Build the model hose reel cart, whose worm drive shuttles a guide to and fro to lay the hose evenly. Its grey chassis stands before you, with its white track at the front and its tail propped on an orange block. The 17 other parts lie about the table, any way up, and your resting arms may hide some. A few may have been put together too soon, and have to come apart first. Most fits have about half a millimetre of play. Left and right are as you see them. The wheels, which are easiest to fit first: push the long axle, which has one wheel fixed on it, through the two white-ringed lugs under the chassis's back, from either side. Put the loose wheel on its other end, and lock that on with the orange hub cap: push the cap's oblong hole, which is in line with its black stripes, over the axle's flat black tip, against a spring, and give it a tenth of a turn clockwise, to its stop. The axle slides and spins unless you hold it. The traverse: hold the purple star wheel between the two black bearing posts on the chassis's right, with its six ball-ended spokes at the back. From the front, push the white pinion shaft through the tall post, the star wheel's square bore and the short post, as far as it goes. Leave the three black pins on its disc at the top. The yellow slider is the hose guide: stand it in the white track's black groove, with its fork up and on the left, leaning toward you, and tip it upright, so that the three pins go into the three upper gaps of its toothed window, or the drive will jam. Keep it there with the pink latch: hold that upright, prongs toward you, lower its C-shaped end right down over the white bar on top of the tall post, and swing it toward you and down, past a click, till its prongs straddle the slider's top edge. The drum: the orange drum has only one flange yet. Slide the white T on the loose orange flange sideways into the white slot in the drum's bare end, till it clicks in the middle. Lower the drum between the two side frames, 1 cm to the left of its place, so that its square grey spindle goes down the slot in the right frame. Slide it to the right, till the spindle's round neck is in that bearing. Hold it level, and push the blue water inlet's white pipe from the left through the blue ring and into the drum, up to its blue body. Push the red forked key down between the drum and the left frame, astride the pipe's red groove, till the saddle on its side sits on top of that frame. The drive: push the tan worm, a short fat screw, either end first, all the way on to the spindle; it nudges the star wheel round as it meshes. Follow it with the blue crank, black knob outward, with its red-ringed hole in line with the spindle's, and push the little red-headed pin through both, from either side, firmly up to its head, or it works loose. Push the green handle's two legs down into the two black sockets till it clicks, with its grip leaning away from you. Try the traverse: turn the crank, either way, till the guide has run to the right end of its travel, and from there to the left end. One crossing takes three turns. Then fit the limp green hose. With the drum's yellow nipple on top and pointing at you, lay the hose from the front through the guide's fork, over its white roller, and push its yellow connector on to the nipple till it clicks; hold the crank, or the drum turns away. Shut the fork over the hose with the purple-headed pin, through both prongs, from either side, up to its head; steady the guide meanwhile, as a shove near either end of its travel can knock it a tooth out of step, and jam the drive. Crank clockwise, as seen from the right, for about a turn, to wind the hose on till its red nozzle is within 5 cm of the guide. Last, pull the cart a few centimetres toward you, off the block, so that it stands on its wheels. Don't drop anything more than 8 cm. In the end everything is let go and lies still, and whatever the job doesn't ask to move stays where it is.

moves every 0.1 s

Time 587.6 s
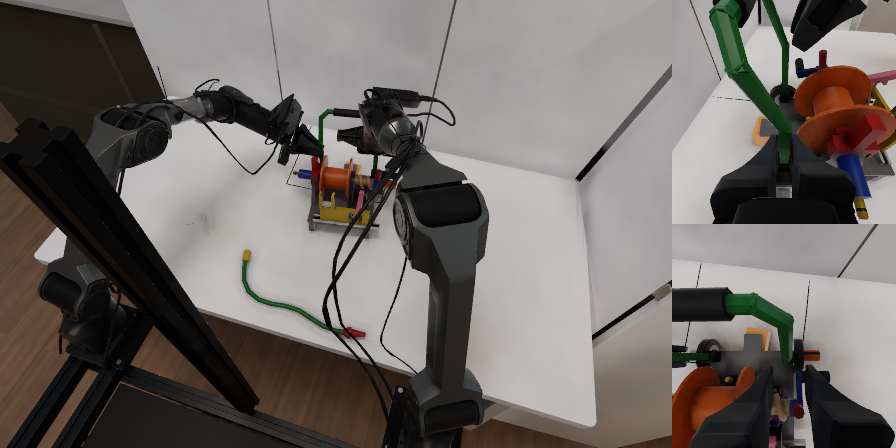C555 R523655413507586550599502484029 L492665420587547485484500401010

L499509499
R501498500 L498509499
R501498500 L499509498
L499509499
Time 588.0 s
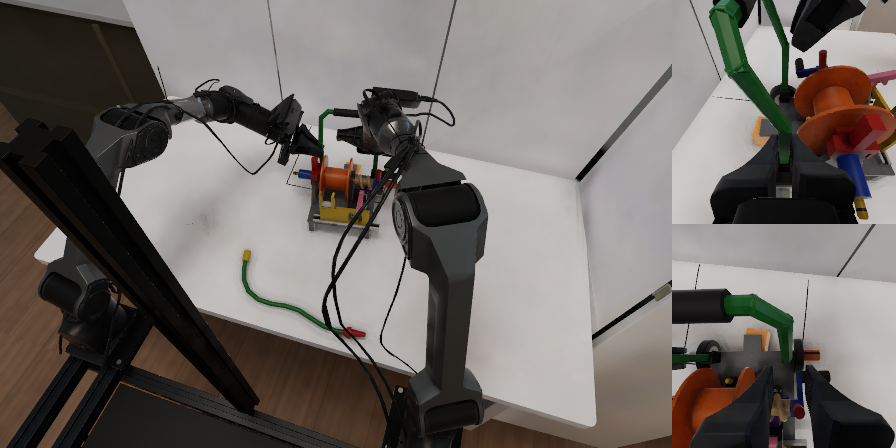C555 R523655413507587549598501483029 L492665420587547485484500401010

L498509499
L498509498
L499509499
L499509499
L498509499
R500506503500500499500 L499509499
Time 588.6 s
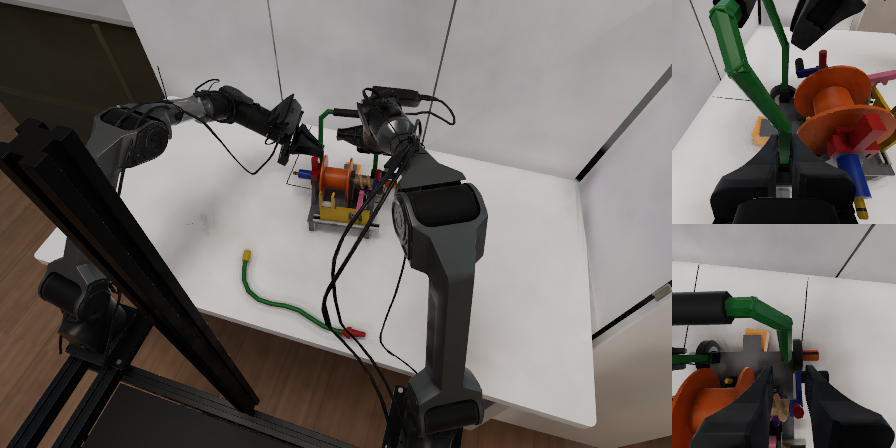C555 R523654413508587549598501483029 L492665420587547485484500401010

R500510506500500498500 L499509499
R500512508499500497500 L499509499
R499510508 L498509499
R499505505 L498509499
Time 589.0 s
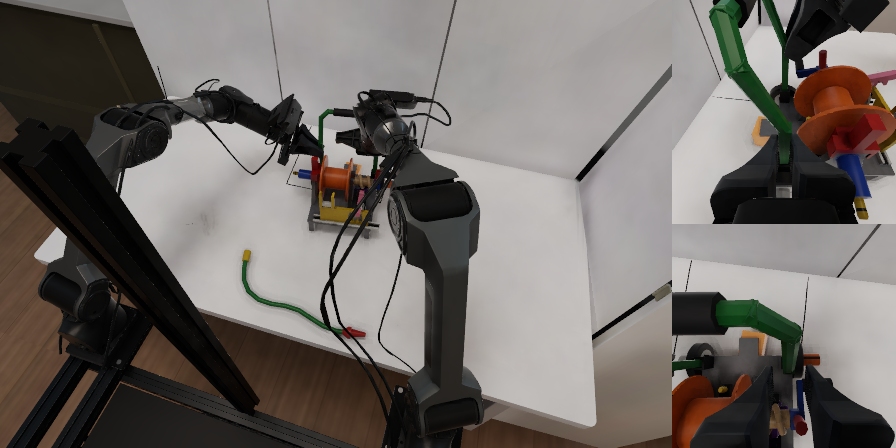C555 R523658415510587548599498483029 L492665420587547485484500401010

R501504503 L499509499
R502505504 L499509499
R503506505 L498509499
R503507506 L499509499
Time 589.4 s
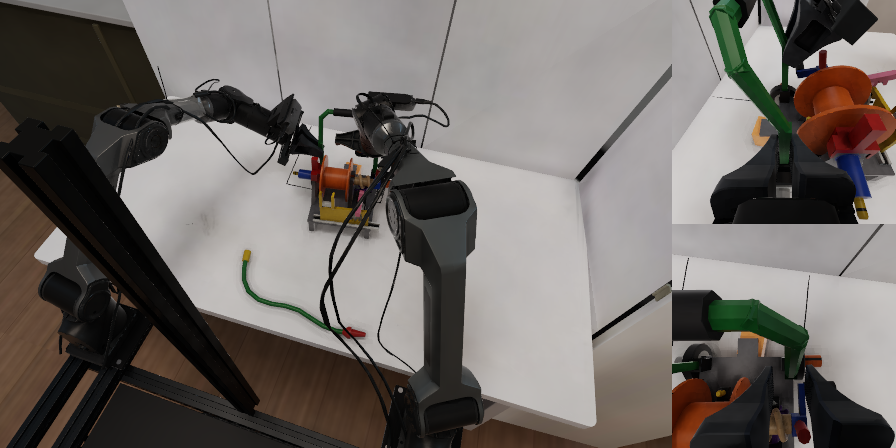C555 R523660416511587548599497483029 L492665420587547485484500401010

R502504505 L498509499
R502501505 L498509499
R503499504 L498509499
R503498504502501500471 L499509499
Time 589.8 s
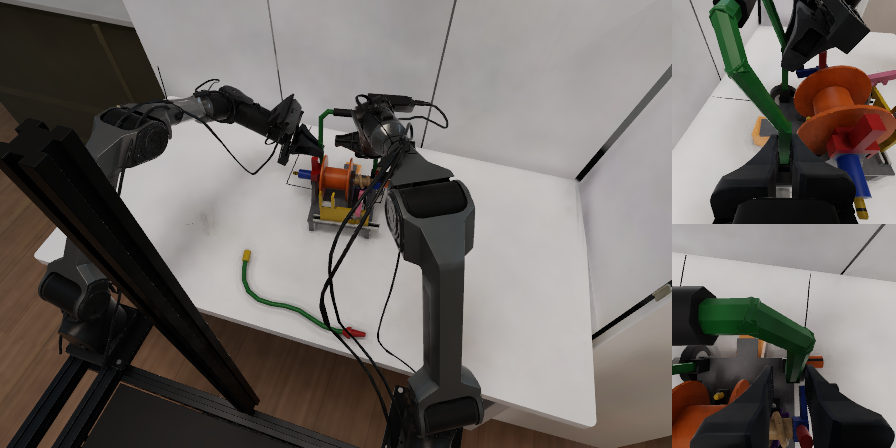C555 R523661416511588547599497483022 L492665420587547485484500401010

R503498503502501500471 L499509499
R503498503502500500486 L498509499
R501498503502500500491 L499509499
R501498503502500500491 L499509499
R501498503502500500491 L499508498
R501499503 L499508498
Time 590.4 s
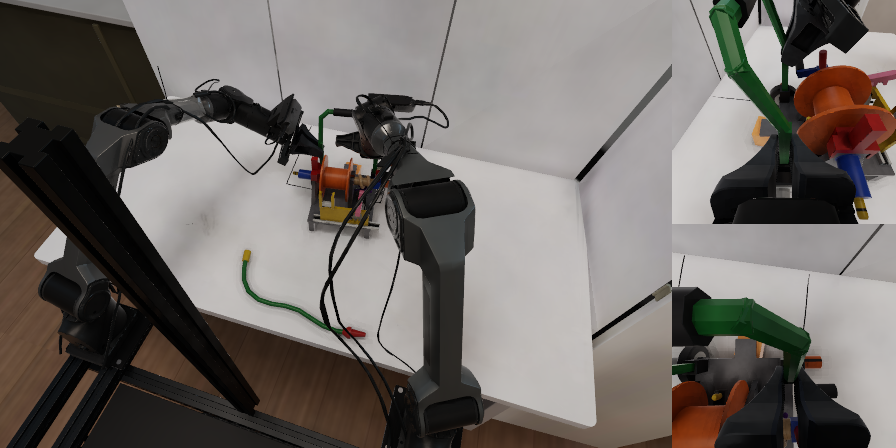C555 R523661416511587547599497483010 L492665420587547485484500401010

R501499503 L499508499
R500498502 L499508498
R500498502 L499508498
R501499502 L499508498
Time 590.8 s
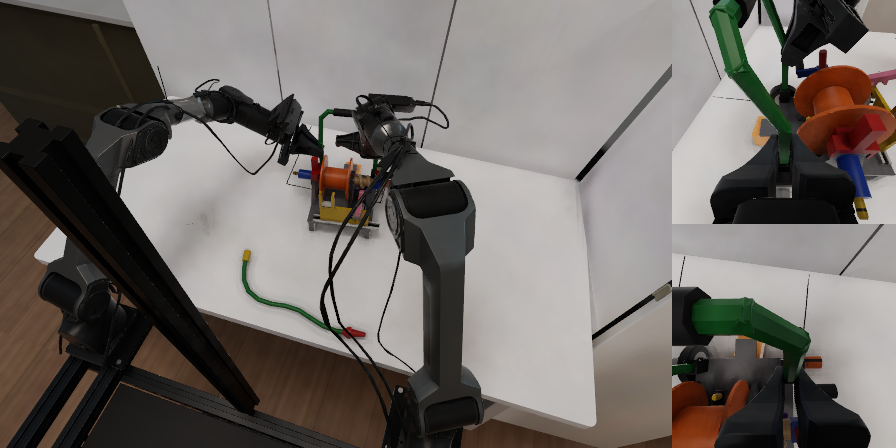C555 R523661416511587548599497483010 L492665420587547486484500401010

R501499502 L499508498
R500499502 L499508499
R500499502 L499508498
R501501502 L499508499
R501504501 L499508498
R501507501 L499508498
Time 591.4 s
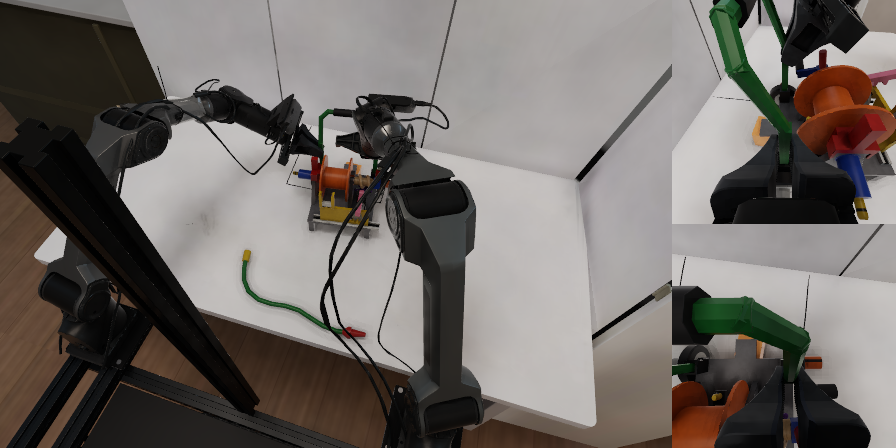C555 R523661416511587548599497483010 L492665420587547486484500401010

R501509501 L499508499
R501511500 L499508499
R501513500 L499508498
R501516500 L499508498
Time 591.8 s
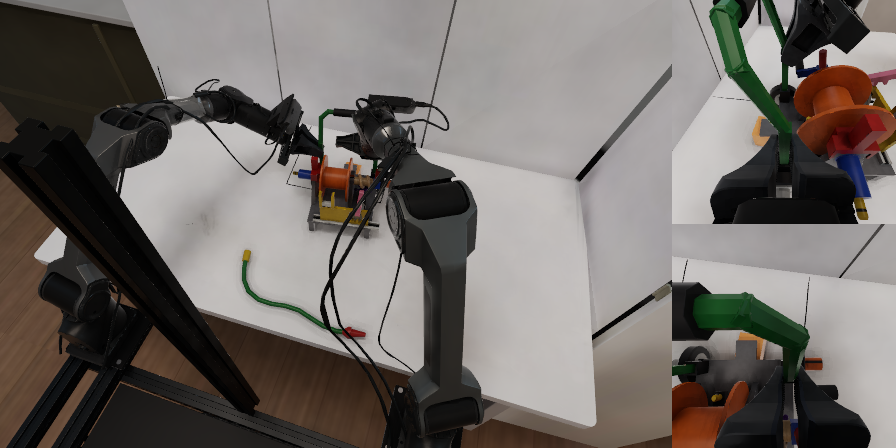C555 R523662416511586550599497483010 L492665420587548486484500401010

R501518499 L499508498
R501520499 L499508498
R501522498 L499508498
R501522497497501500491 L499508498
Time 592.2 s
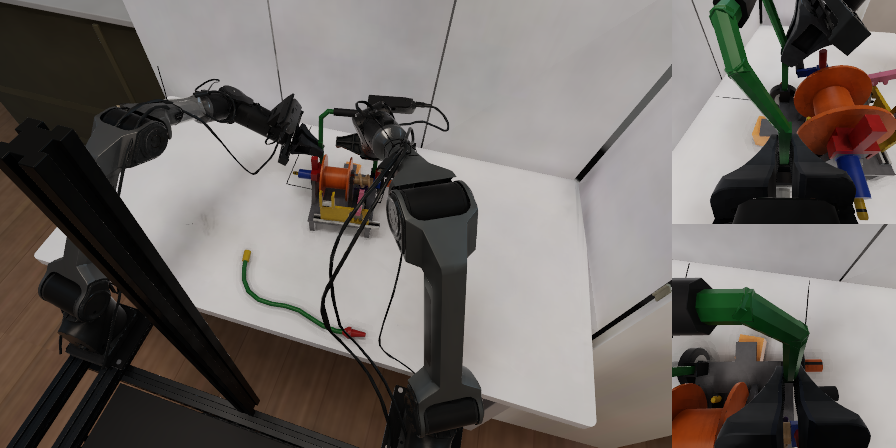C555 R523662417511585552599497484010 L492665420587548486484500401010

R501522497496501500491 L499508498
R501521496496501501491 L499508498
R501521496495501501491 L499508498
R501522496495501500491 L499508498
R501521496495501500491 L499508498
R501521496495501501491 L499508498
R501521496495501501491 L499508498
R500521494495501500491 L499508498
R499520492496500500491 L499508498
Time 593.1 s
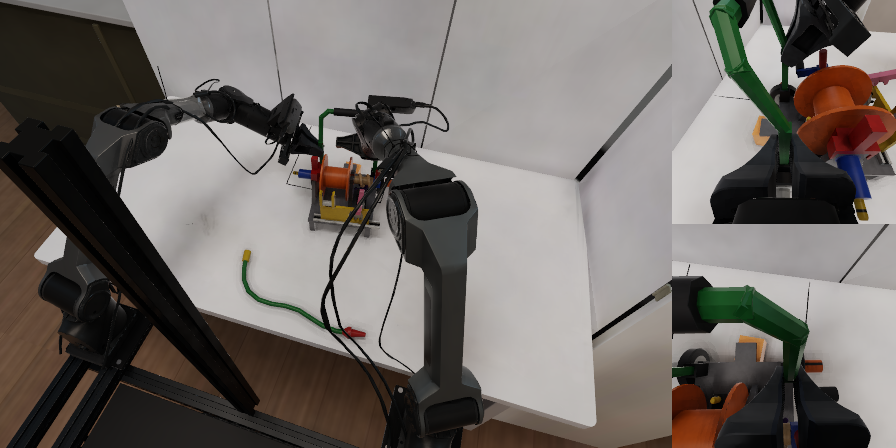C555 R523662417511584553599498484010 L492665420587548486485500401010

R499521491496501501491 L499508498
R498521490495500500491 L499508498
R498520490495500500491 L499507498
R498520490494500500491 L499507498
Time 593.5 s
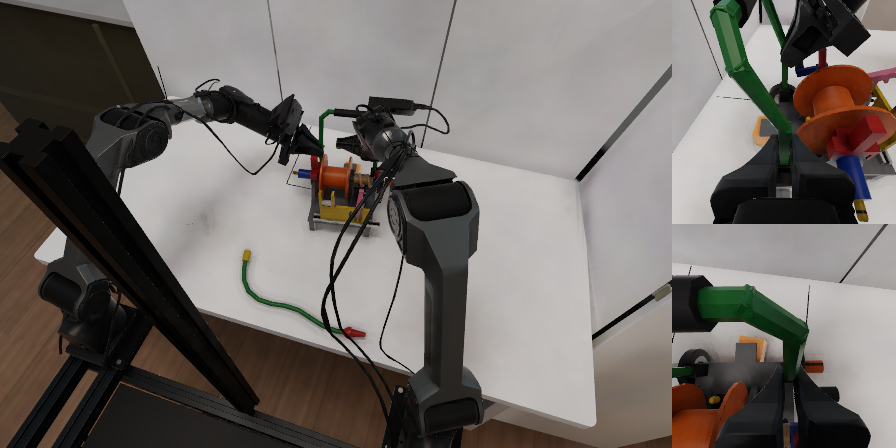C555 R523662417510584554599498484010 L492665420587548486484501401010

R498520491494500500491 L499508498
R498520491494500500491 L499508498
R498520490494500500491 L498507498
R498520490494500500491 L498508498
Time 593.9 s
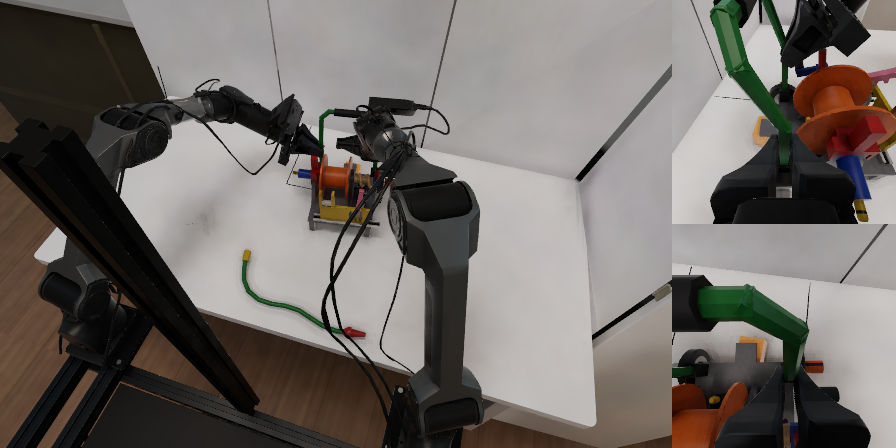C555 R524662417510583554599499484010 L492665420587548486484501401010

R498520490493500500491 L498508498
R498520491493500499491 L498508498
R498520491493500499491 L498508498
R499512494496500500491 L500505498499501501491
R499504498499500500491 L502502498500501500491
R499505498499500500519 L501503498
R499506497498500500519 L501503498
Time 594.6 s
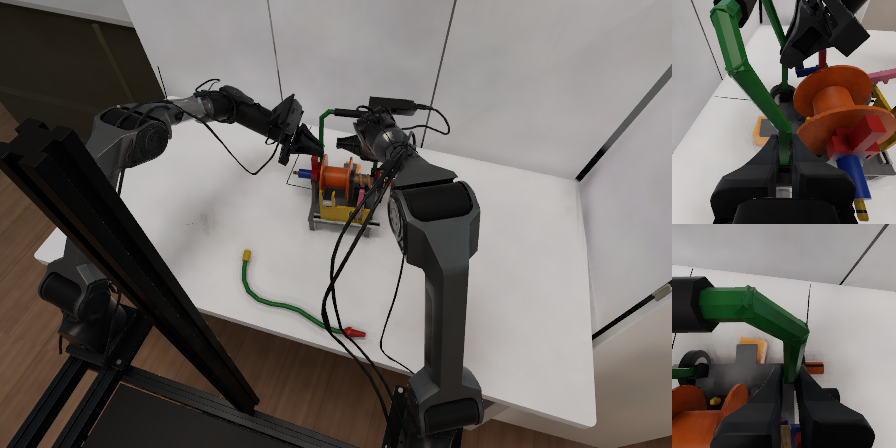C555 R523662417510583556599499484020 L492665420587548486484501401010

R499507497498500500514 L501503498
R500508493496500499500 L501503498
R501508492495501499500 L501504498
R501508492495501499500 L501504498
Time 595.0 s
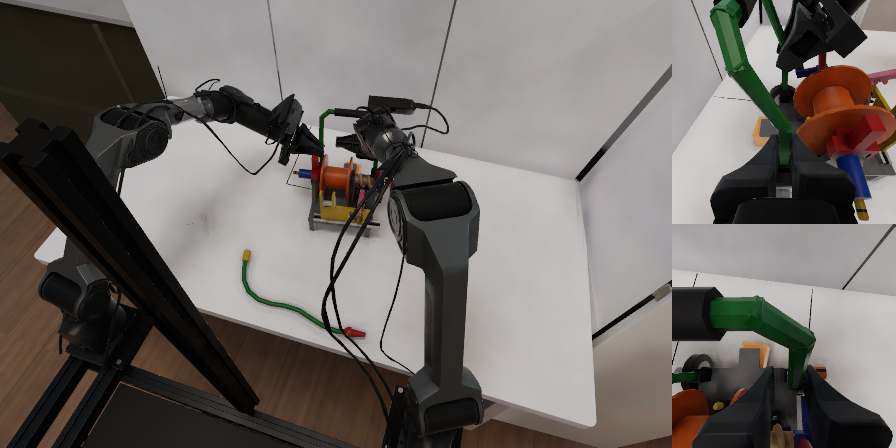C555 R523662418509582557599500484027 L492665420587548486484501401010

R501508492495501499500 L501504498
R500505494496501500500 L501504498
R498491487 L501504498
R495477481 L501504498
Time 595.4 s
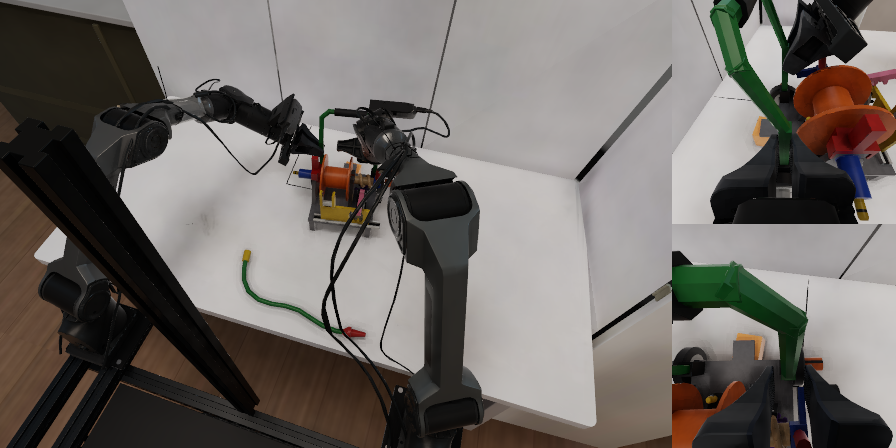C555 R524663415511584552598498482027 L492665420587548486484501401010

R494468477500502502500 L501504498
R493464477501503504500 L501504498
R492474478500509508500 L501504498
R493484479498515512500 L501504498
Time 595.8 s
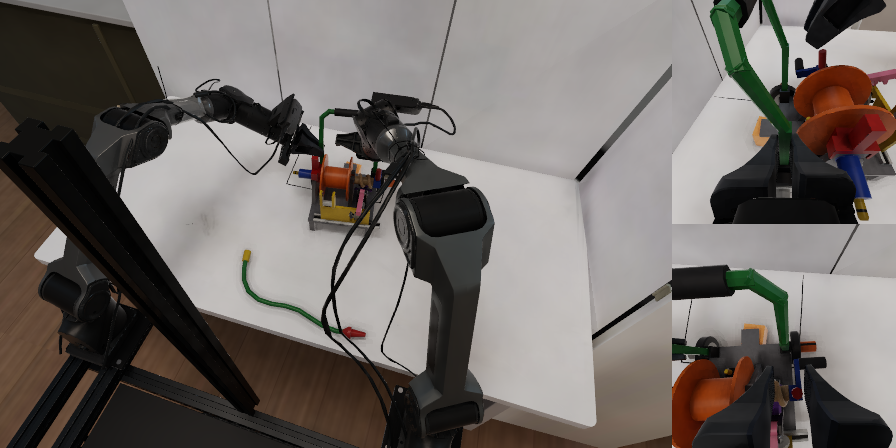C555 R523654409510585552598501479027 L492665420587548486484501401010

R494491479497519514493 L501504498
R494493479497521515493 L501504498
R493493480498521515493 L501504498
R492494481498521515500 L501504498
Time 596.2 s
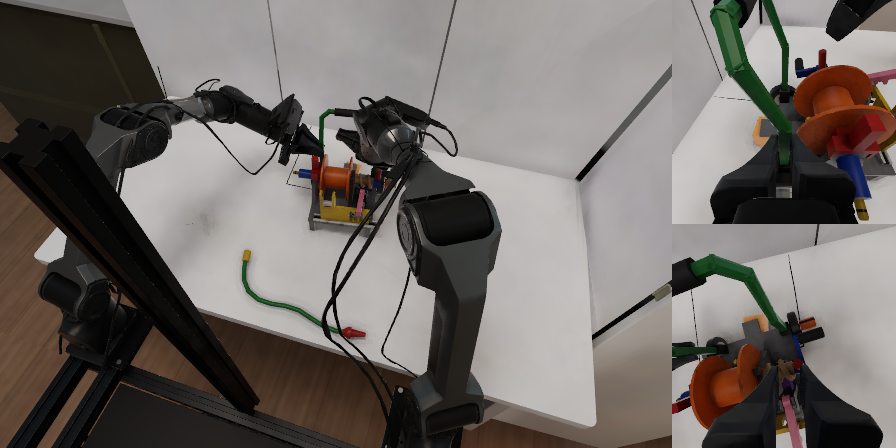C555 R522653401508588546588515455019 L492665420587548486484501401010

R492495483497521514500 L501504498
R492497485497521514500 L501504498
R492498486497522513500 L501504498
R492498487497522513500 L501504498
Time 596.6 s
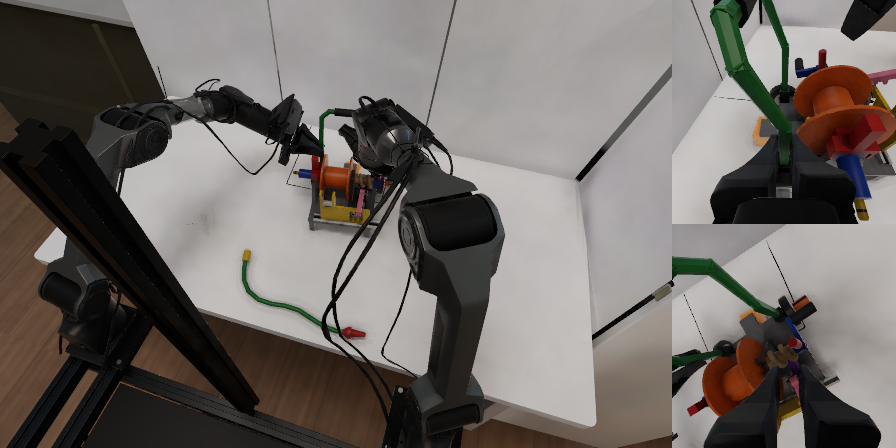C555 R520653397506591541571525434018 L492665420587548486484501401010

R492498486496522513500 L501504498
R492498486496522513500 L501504498
R491498486496522512495 L501504498
R491498486496522512495 L501504498
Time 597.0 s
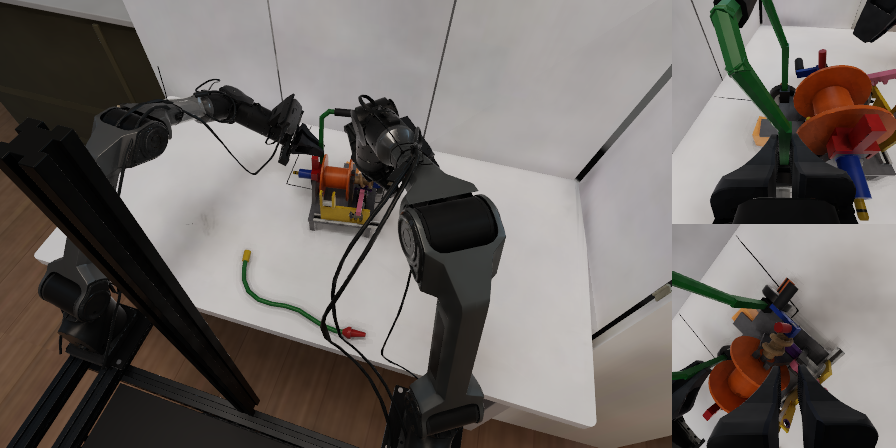C555 R518654393504593536551529419016 L492665420587548486484501401010

R491498485496522512500 L501504498
R491497485495522511500 L501504498
R491497485495522511500 L501504498
R491497485495522511500 L501504498
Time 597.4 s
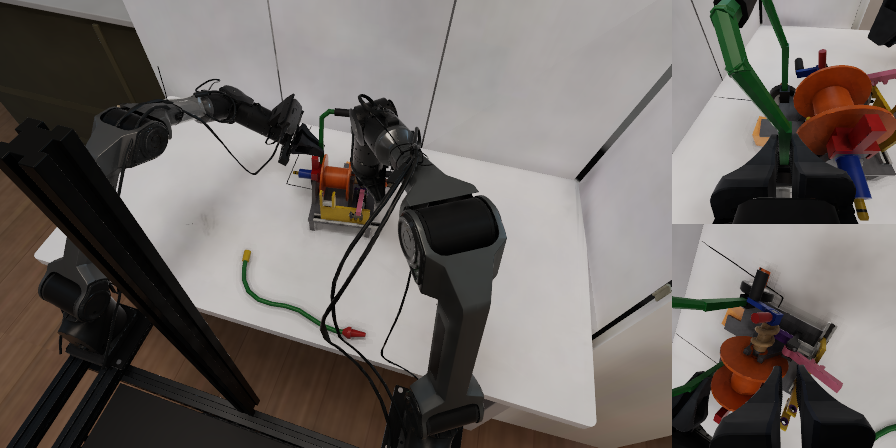C555 R516654388502595530526528408014 L492665420587548486484501401010

R491496486495522511500 L501504498
R490497485495523510500 L501504498
R492502483495518508486 L501504498
R494506483496514506486 L501504498
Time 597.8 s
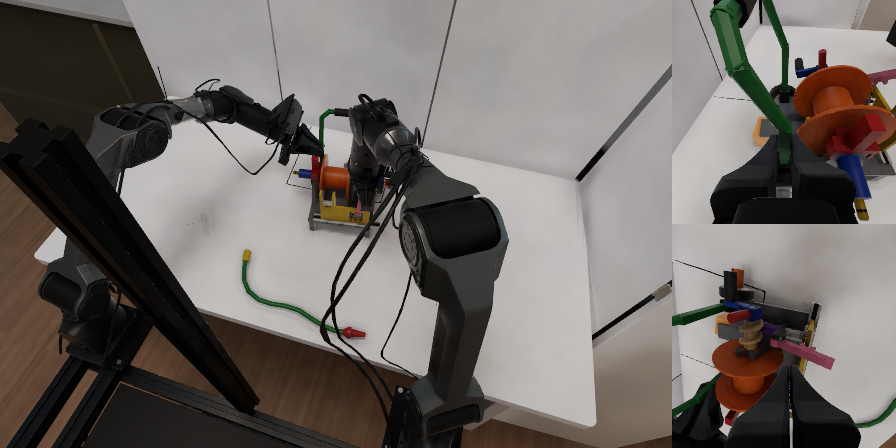C555 R513655383499597524498524403001 L492665420587548486484501401010

R495507485497509504500 L501504498
R496506488499507503500 L501504498
R496504491500505503500 L501504498
R495503494501504503500 L501504498
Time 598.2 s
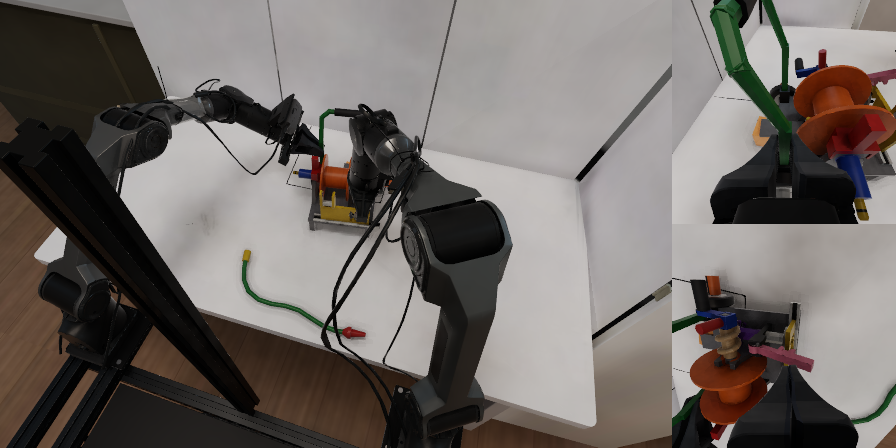C555 R513658379498598521489520403000 L492665420587548486484501401010

R495502495501504503500 L501504498
R495502495501504503500 L501504498
R496501495501504502500 L501504498
R496500497501502502500 L501504498
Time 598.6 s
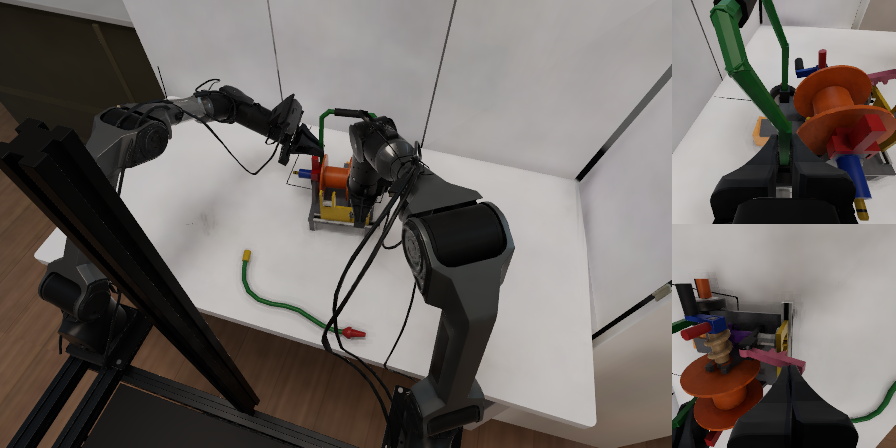C555 R513660377498598520485520403000 L492665420587548486484501401010

R496498499 L501504498
R497497500 L501504498
R497496500 L501504498
R497496501 L501504498
R497497501 L501504498
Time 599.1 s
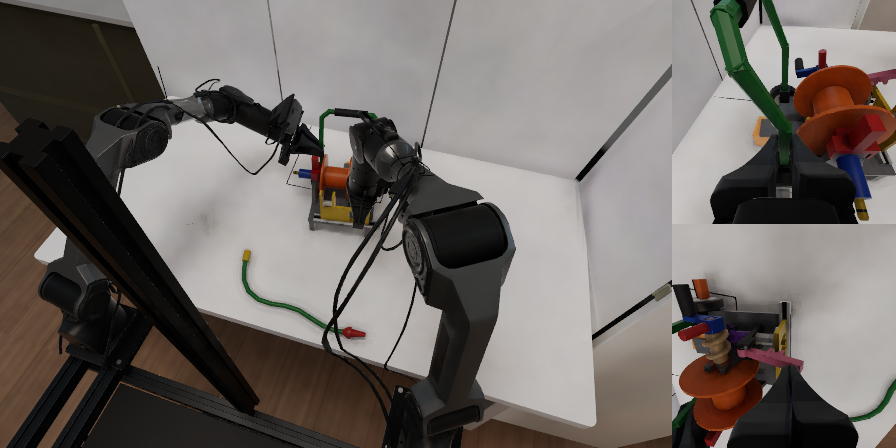C555 R512660376497598520484520403000 L492665420587548486484501401010

R498497501 L501504498
R498498500 L501504498
L501504498
L501504498
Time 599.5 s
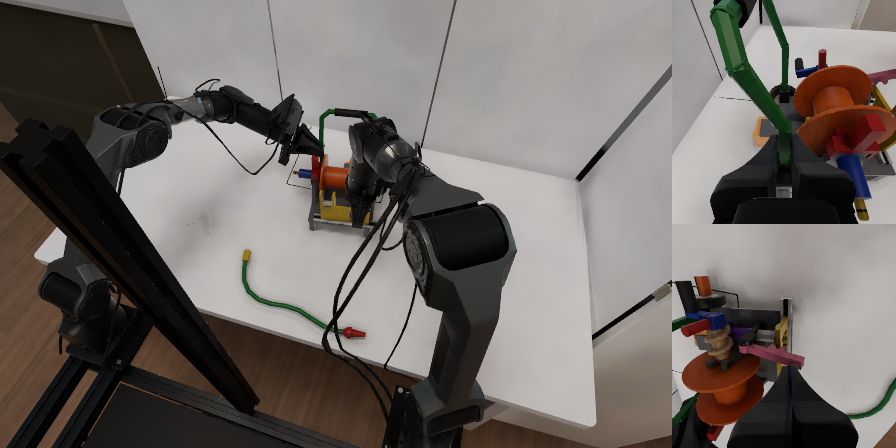C555 R512659377496598521484521403000 L492665420587548486484501401010

L501504498
L501504498
R501503500 L501504498
R502506501 L501504498
R502508501 L501504498
R502510500 L501504498
R501511500499500500500 L501504498
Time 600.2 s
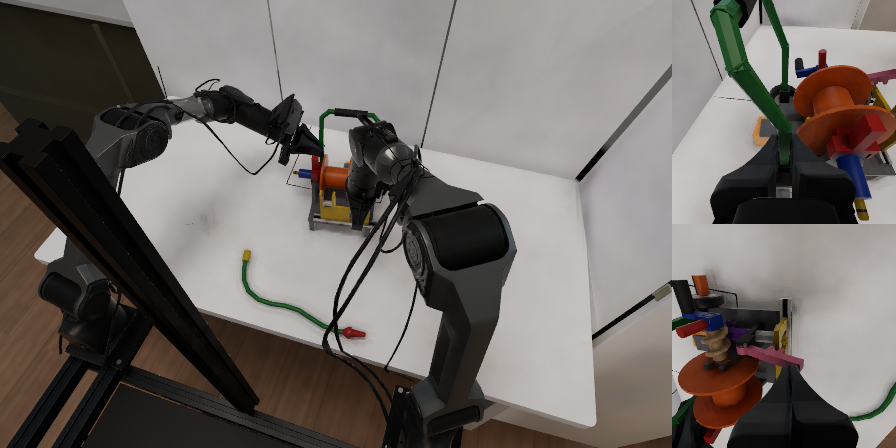C555 R511660377496597522484521404000 L492665420587548486484501401010

R501509500 L501504498
R501510499 L501504498
R501511498 L501504498
R501513498 L501504498
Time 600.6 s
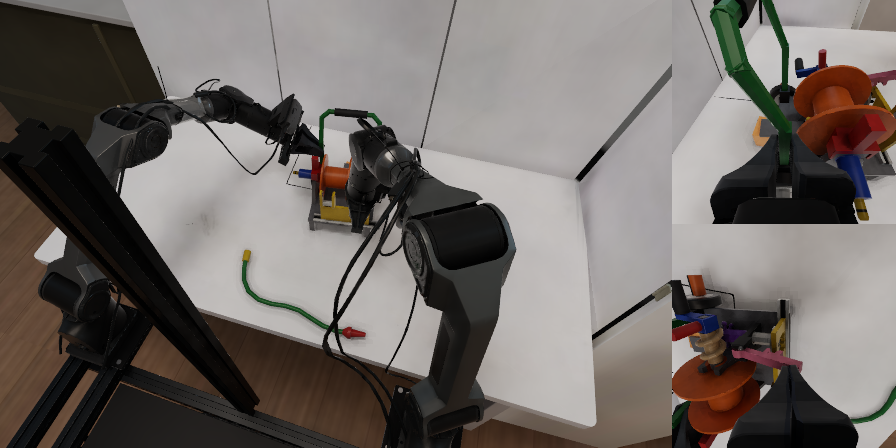C555 R511662376496597522484521404000 L492665420587548486484501401010

R500513498 L501504498
R500513498 L501504498
R500513498 L501504498
R501513498 L501504498
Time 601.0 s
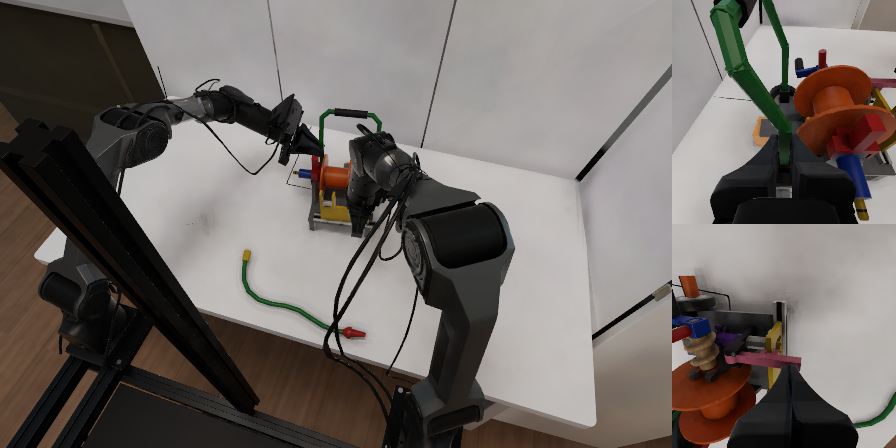C555 R511665376496597522484521403000 L492665420587548486484501401010

R501513498 L501504498
R501511499 L501504498
R501508499 L501504498
R501506500 L501504498
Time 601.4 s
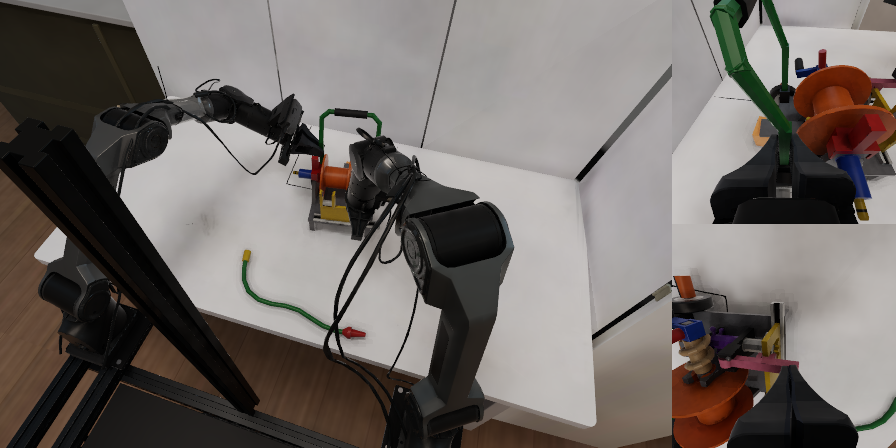C555 R511666375495597522484521404000 L492665420587548486484501401010

R501506499 L501504498
R501506499 L501504498
R501506499 L501504498
R501505499 L501504498
R501505499 L501504498
R501505499 L501504498
R500500500500500500500 L501504498
L501504498
L501504498
L501504498
R501486497 L501504498
R501472493 L501504498
R505465494500499502514 L501504498
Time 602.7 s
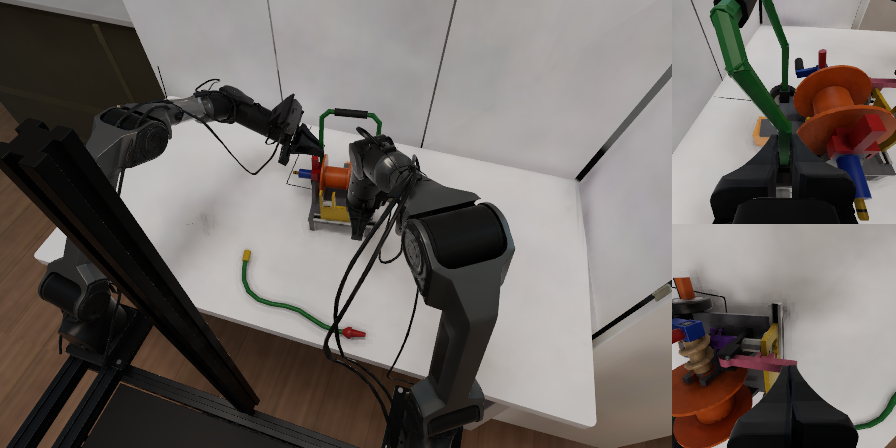C555 R512665374496598521484520403002 L492665420587548486484501401010

R509461497501499504506 L501504498
R518474509504497510505 L501504498
R528488518505496513500 L501504498
R528496521506495514500 L501504498
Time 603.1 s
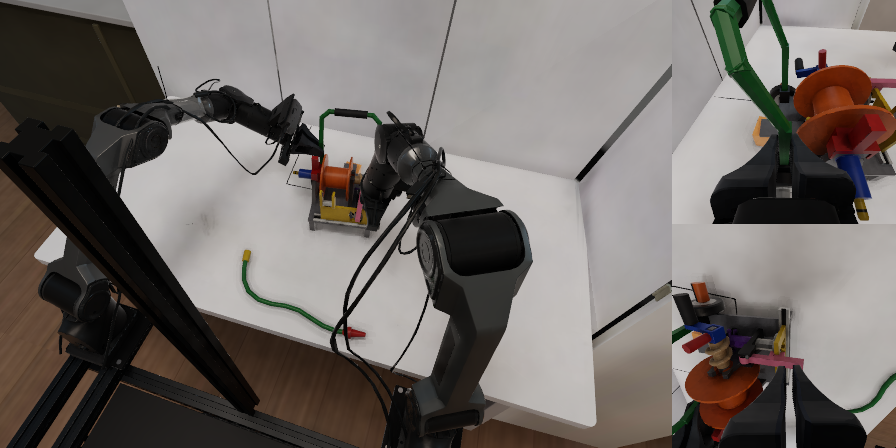C555 R518660376486597522485520403007 L492665420587548486484501401010

R529498525509496512508 L501504498
R530498526511497510507 L501504498
R533497527513498509500 L501504498
R528498533511498508509 L501504498
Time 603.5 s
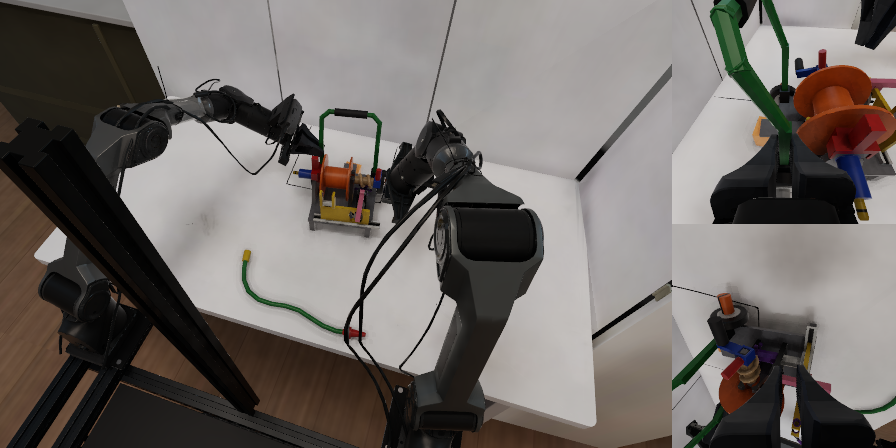C555 R528662384475592530485526405016 L492665420587548486484501401010

R521499538509498508509 L501504498
R514497539508498507505 L501504498
R509496535507498506510 L501504498
R505495529506498505509 L501504498
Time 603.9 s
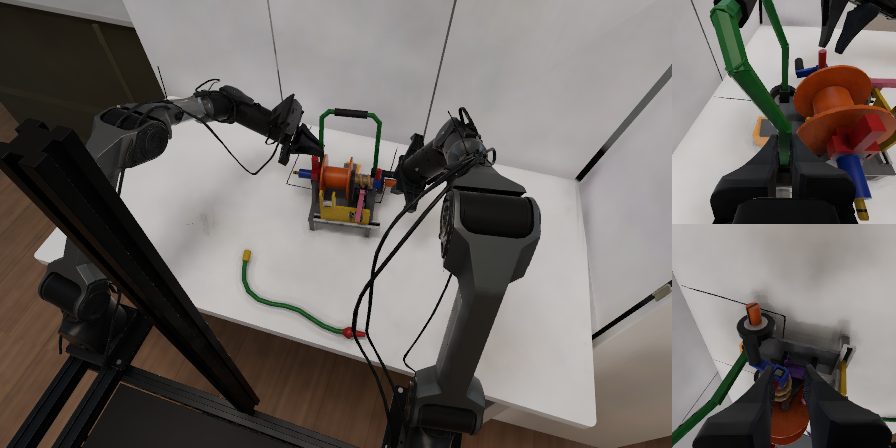C555 R532665395468588535484531406029 L492665420587548486484501401010

R503495524504498504505 L501504498
R502494519503498503500 L501504498
R502493515503499503500 L501504498
R502492513503499502500 L501504498
